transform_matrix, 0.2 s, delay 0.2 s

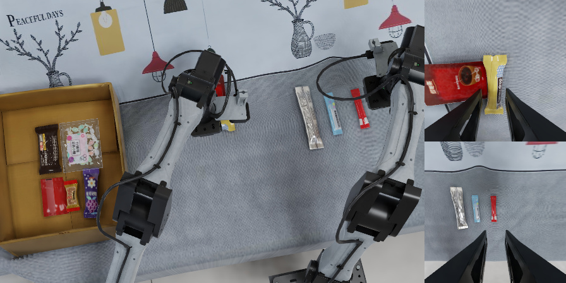R 363 -424 148, 17 0 -99, 0 -100 0, 32. L 407 -63 32, -2 -16 -99, -100 7 1, 40. Camera 32 3 1419, 23 -4 -97, -19 -98 0
right matrix: 0.986 0.001 0.166 0.363 0.002 -1.000 -0.004 -0.424 0.166 0.004 -0.986 0.148; gripper: 0.032
left matrix: -0.067 -0.998 -0.018 0.407 -0.985 0.069 -0.157 -0.063 0.158 0.008 -0.987 0.032; gripper: 0.040

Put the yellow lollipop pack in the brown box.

right matrix: 0.986 0.000 0.167 0.363 0.001 -1.000 -0.005 -0.424 0.167 0.005 -0.986 0.148
left matrix: -0.079 -0.997 -0.017 0.405 -0.983 0.081 -0.163 -0.065 0.164 0.004 -0.986 0.021
